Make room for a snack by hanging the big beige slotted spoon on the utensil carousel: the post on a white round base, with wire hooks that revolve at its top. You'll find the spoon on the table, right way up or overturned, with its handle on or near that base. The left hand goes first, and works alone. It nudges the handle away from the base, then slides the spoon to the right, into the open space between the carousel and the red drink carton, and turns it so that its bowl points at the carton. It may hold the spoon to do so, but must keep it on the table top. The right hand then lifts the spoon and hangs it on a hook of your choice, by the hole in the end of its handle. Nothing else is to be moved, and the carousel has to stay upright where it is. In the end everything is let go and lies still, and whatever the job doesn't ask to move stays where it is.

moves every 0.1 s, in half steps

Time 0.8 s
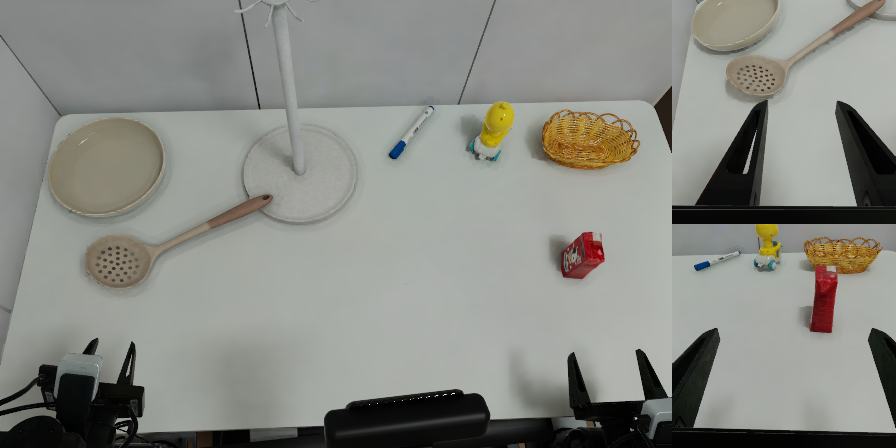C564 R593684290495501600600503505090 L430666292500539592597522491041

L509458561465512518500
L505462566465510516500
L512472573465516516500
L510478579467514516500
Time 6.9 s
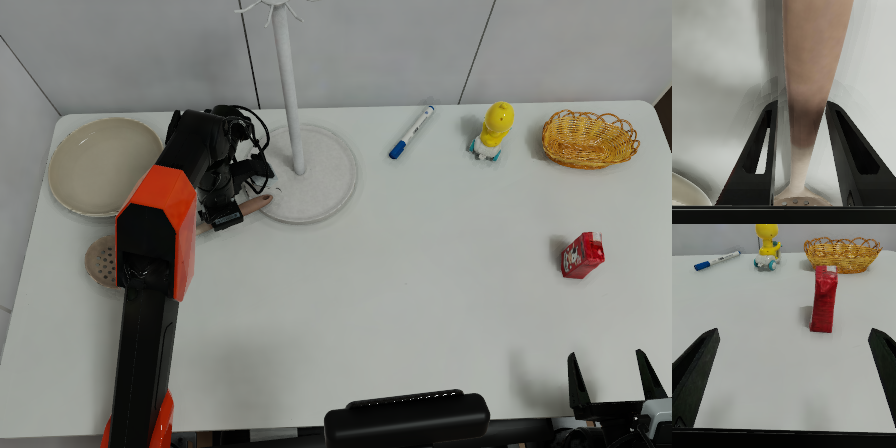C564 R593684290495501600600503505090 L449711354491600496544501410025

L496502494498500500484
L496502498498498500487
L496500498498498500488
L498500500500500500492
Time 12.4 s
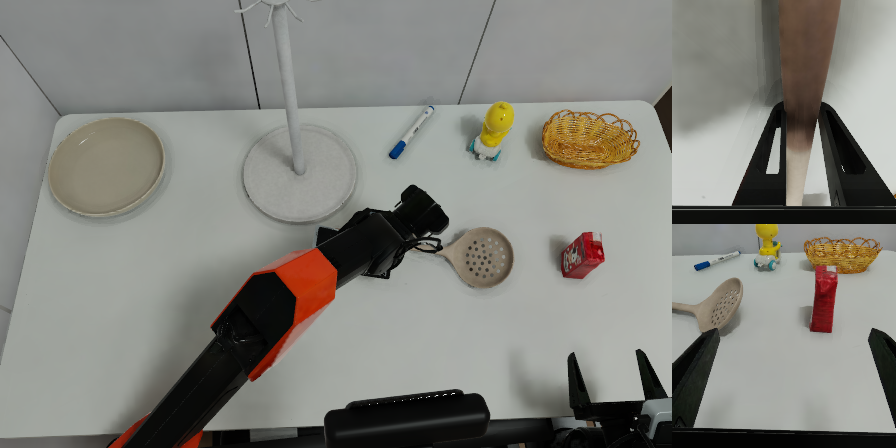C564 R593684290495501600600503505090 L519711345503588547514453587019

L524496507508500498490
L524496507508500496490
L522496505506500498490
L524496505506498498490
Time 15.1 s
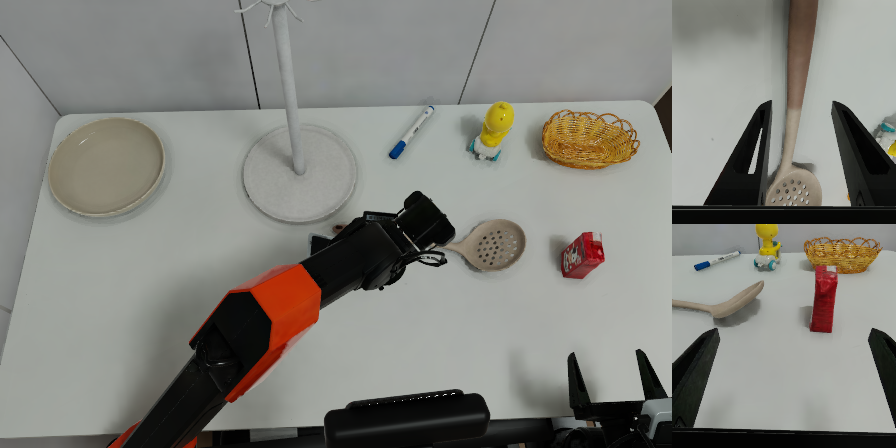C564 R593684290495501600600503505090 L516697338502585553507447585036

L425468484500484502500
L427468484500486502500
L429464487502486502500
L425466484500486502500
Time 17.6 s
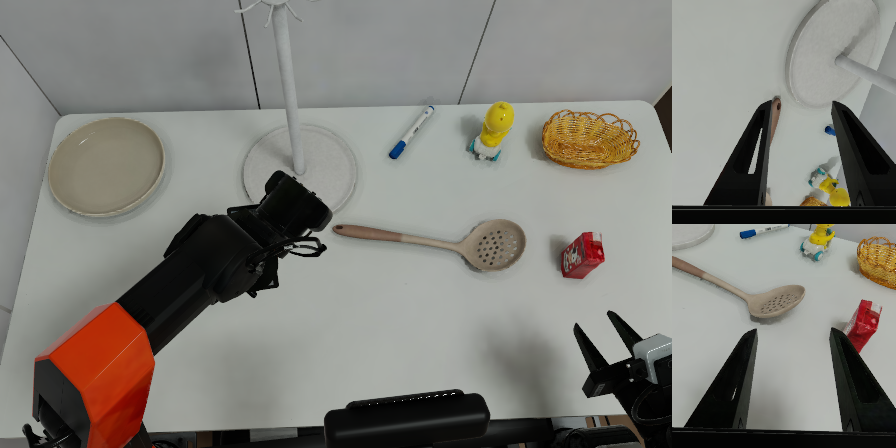C564 R583668299472527592594488532042 L472670327489585551488448584036

R457464556479472485500
R468478538485480489500
R466484540487482489500
R458484548487476487500
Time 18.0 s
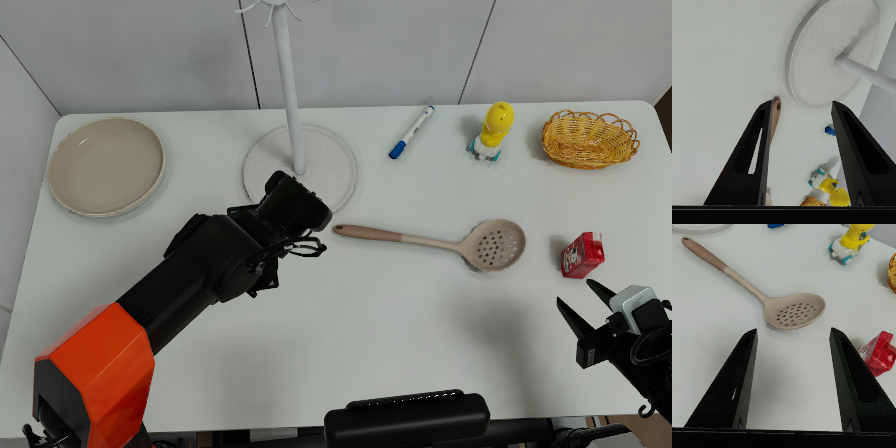C564 R576664307461539583587485548042 L472670327488585551488447584036

R462488546487478489500
R462496548486480491500
R454498550487478489500
R456500550487478489500
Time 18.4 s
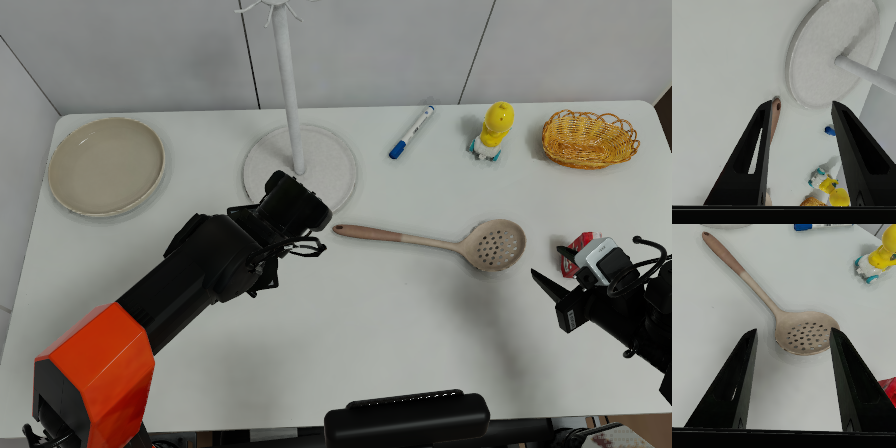C564 R568662317453549573578483561042 L472670327488585551488447584036

R452508550487478489500
R449512552487478489500
R445514551487476489500
R446522549486478491500
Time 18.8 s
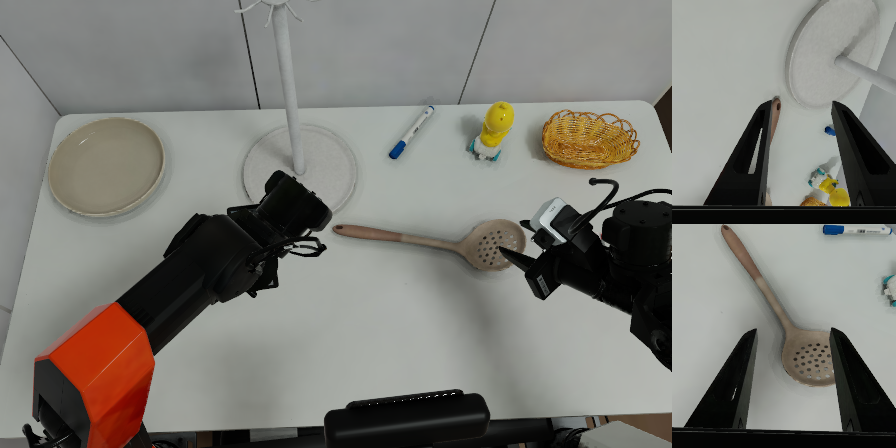C564 R559664326447558562567484573042 L472670327488585551488447584036

R444526547486478491500
R444530547486476491500
R462520532490484494500
R463526528492486494500
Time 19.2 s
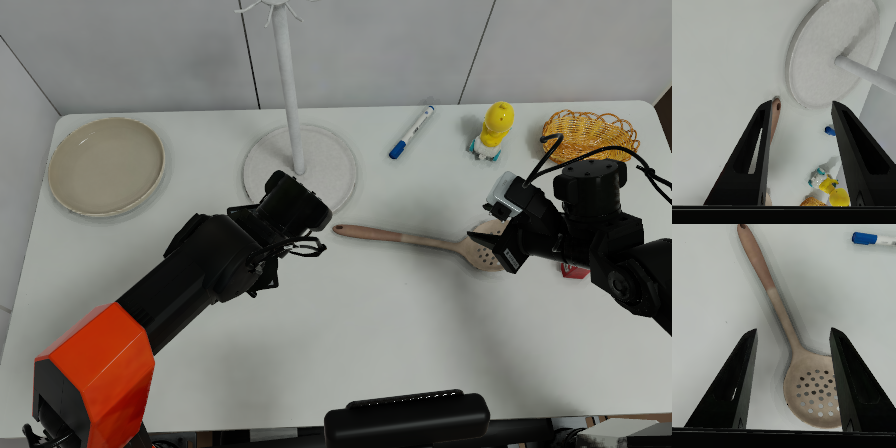C564 R550669334443565550556486582042 L472670327488585551488447584036

R452530530492482494500
R442540537488478493500
R461534526490486496500
R461534522492488496500
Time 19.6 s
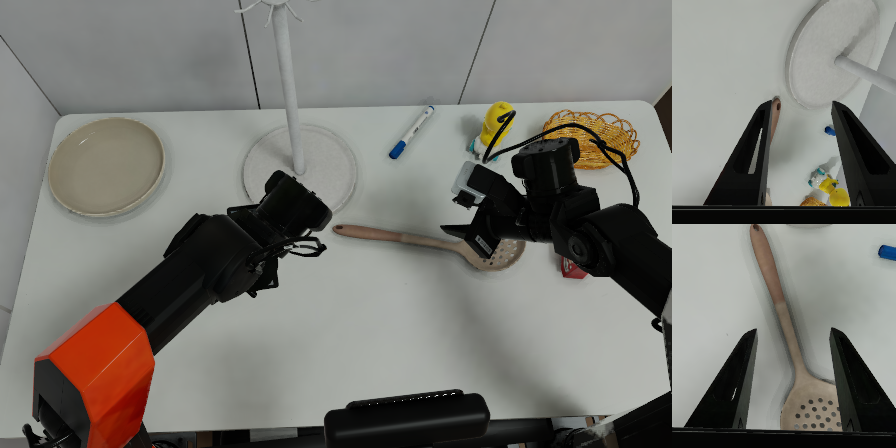C564 R542675340440570540546489588042 L472670327488585551488447584036

R453538522492482494500
R443548527490478494500
R461540520490486496500
R463540514492488496500
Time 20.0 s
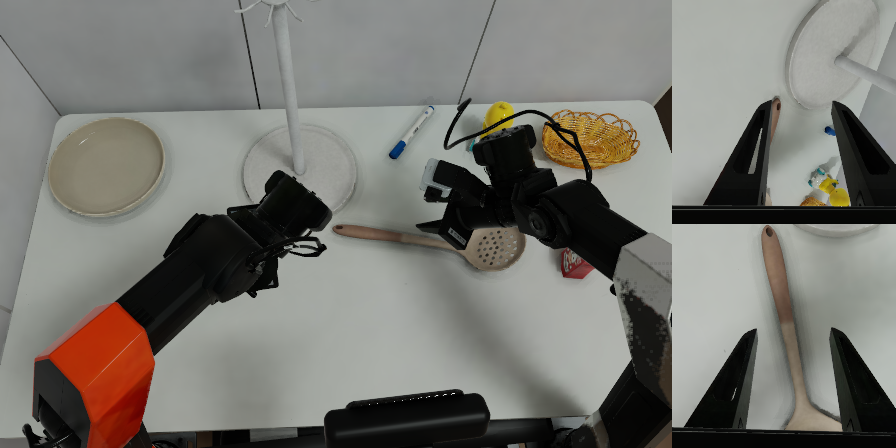C564 R533683344439574530536493593042 L472670327488585551488447584036

R457544514494484496500
R449552516492482496500
R463546512492486496500
R470536507494488498500
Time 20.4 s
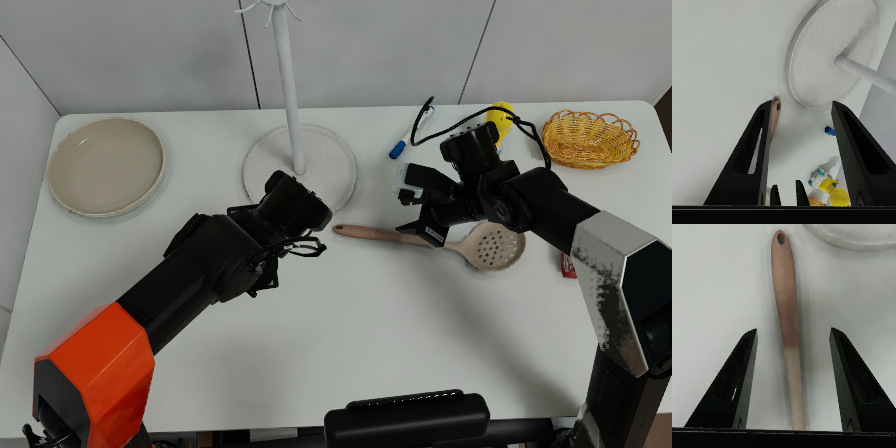C564 R526691346439576520527496596042 L472670327488585551488447584036

R474530505494490498500
R474528503496492498500
R478528503496492498500
R482522501496492498500
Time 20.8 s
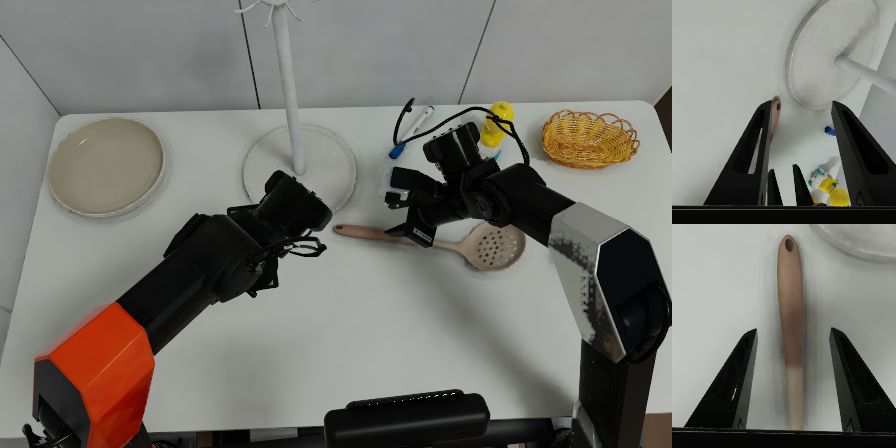C564 R522696347439577515522498598042 L472670327488585551488447584036

R486516503498494498500
R488516501
R488514499498496500500
R488514499498494500500
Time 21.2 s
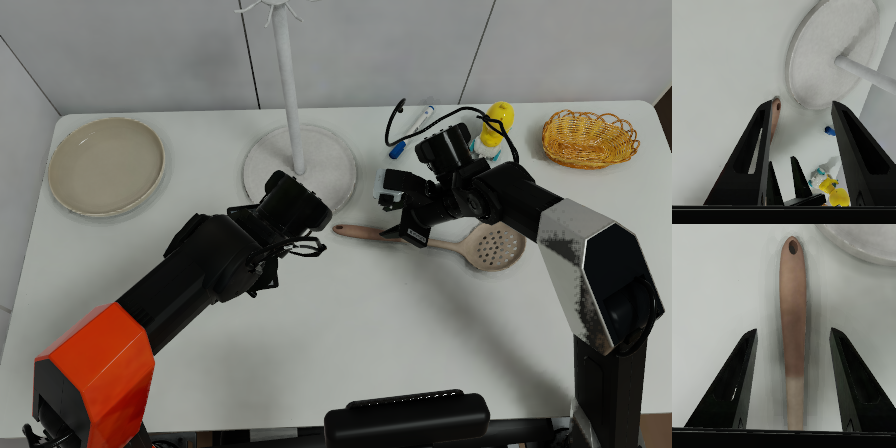C564 R520698347439578513519499598042 L472670327488585551488447584036

R488514501
R490510500
R494506498
R496502498
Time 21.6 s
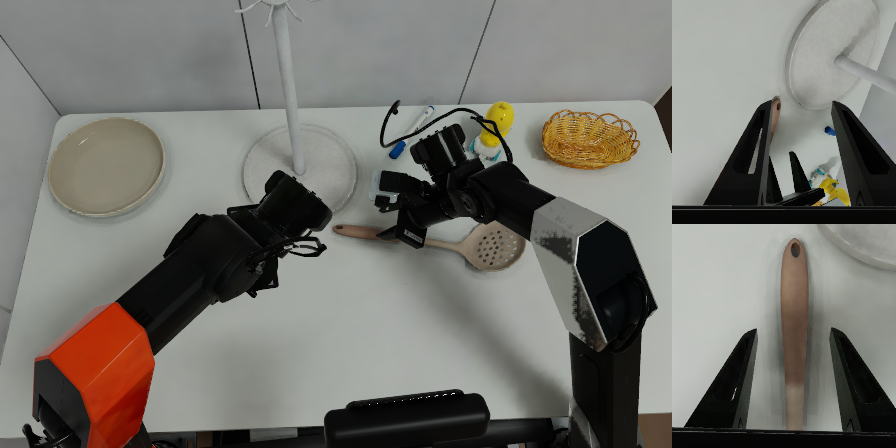C564 R519700347439578511518500598042 L472670327488585551488447584036

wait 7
R496524502
R494544504
R496554502
R498548500
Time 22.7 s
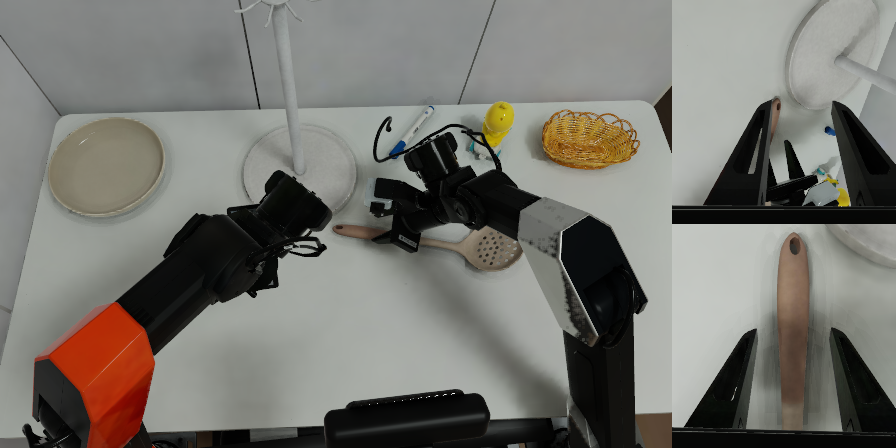C564 R518707348439578511517499599042 L472670327488585551488447584036

R498524502
R494516500
R490514502
R490518502
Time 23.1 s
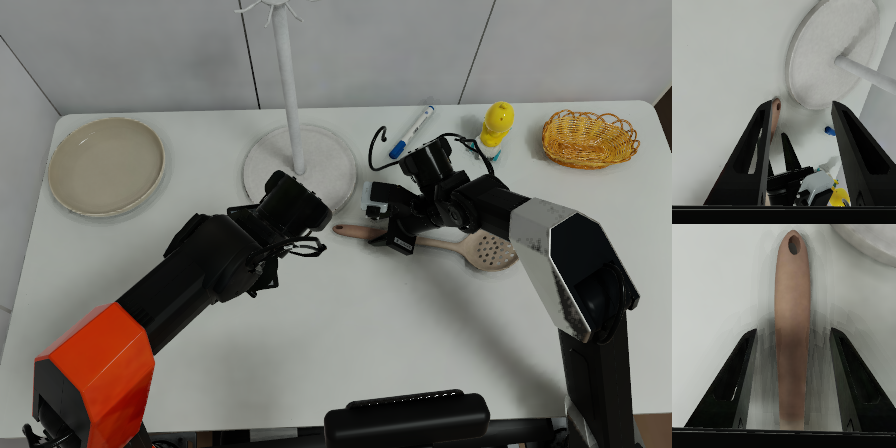C564 R516710349438578511517499599042 L472670327488585551488447584036

R492518502
R492514502
R494508500
R494508500
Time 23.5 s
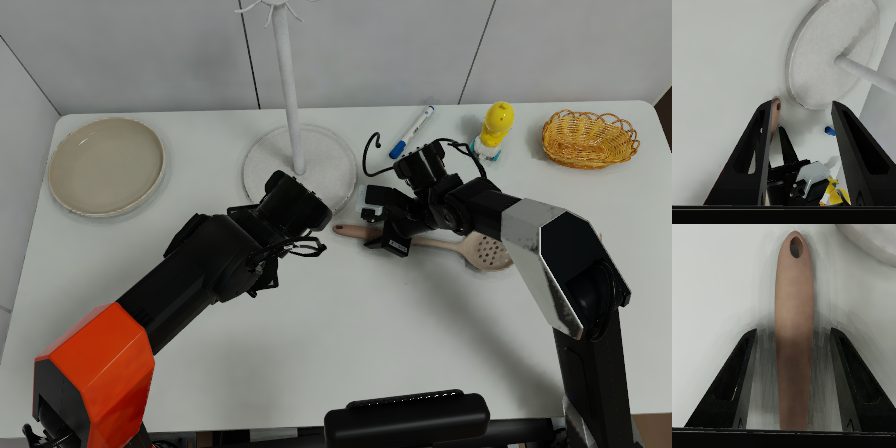C564 R515712349439578511517500599042 L472670327488585551488447584036

R492510502
R494510502
R498506500498500498460
R502504500498500498460
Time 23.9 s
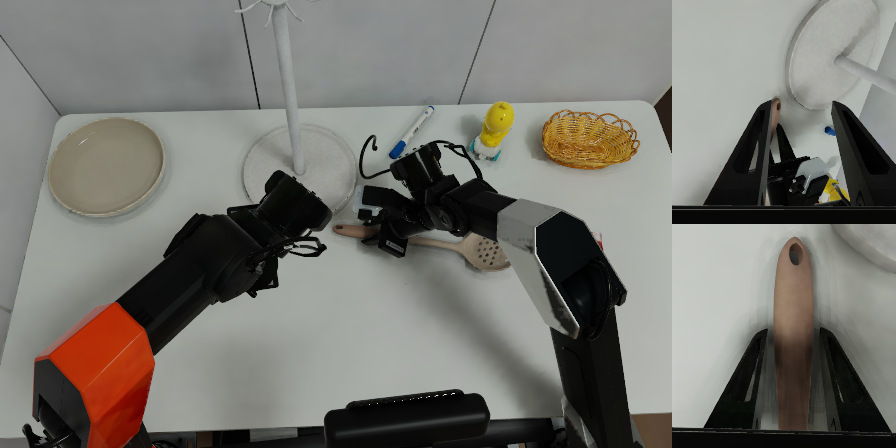C564 R513713349438578511517499599026 L472670327488585551488447584036

R502504500498500498472
R502504500498502500479
R502504500498502500479
R502502500500500500479
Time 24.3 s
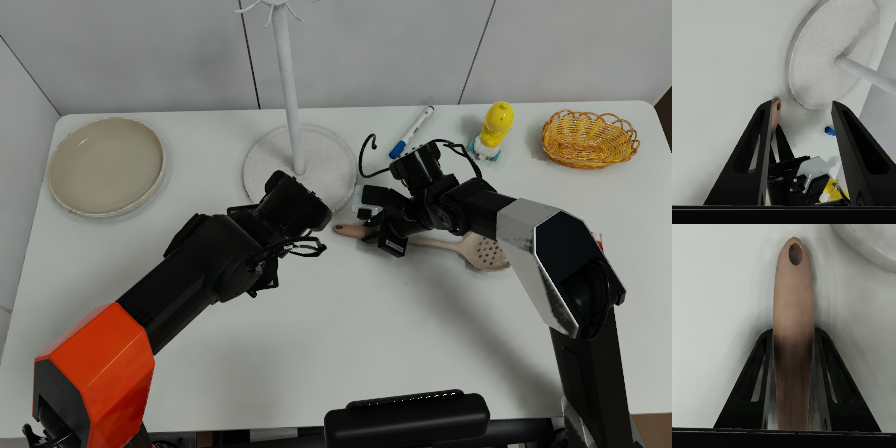C564 R513713349438578511517500599023 L472670327488585551488447584036

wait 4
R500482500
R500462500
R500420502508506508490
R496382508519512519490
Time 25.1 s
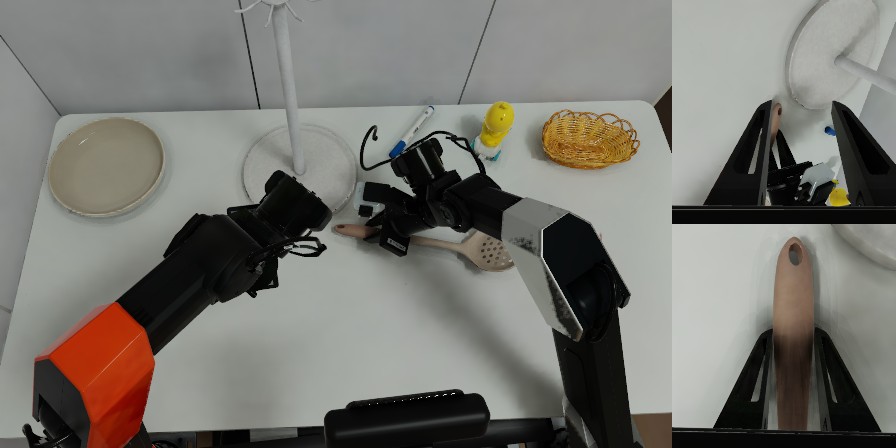C564 R514707348438578512520501598023 L472670327488585551488447584036

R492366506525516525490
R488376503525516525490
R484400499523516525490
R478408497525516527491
